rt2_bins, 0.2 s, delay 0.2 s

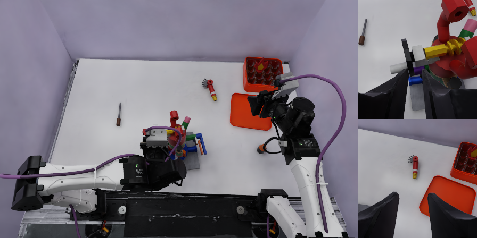R 315 -252 303, 93 31 -18, 31 -95 -7, 38. L 189 79 221, 96 -1 -27, 0 -100 3, 18. Camera -166 15 965, 51 0 -86, 0 -100 0

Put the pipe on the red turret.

0 140 134 110 127 128 127 141 128 131 137 123 135 125 204
